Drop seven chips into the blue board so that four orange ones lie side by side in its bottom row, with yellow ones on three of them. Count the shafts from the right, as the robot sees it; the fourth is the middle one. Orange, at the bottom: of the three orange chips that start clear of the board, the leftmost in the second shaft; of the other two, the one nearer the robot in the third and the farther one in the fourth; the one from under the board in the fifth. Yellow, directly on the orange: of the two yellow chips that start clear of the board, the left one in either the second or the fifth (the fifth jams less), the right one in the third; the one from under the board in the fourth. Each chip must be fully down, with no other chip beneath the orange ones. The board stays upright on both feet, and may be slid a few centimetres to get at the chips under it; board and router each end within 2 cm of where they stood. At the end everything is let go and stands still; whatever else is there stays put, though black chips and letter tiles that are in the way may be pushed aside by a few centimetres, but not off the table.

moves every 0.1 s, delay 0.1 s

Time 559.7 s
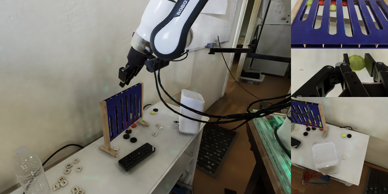C524 R476559411456587522451498413031e585435360

R507512503501503498490
R506511502
R503508500
R501504500
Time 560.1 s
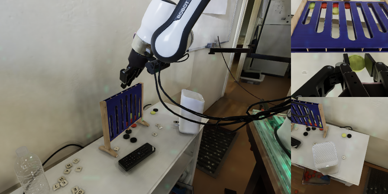C524 R477561411458587524449499414031e584436359

hold
hold
R500498501
hold
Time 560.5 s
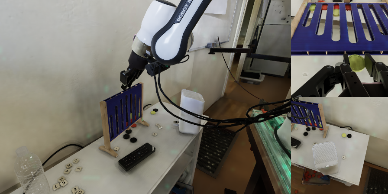C524 R478562411458587525449500414031e583436358

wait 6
R499501499
R499504499
R498506499
R498509500
R498510500
R499510502
R499509503
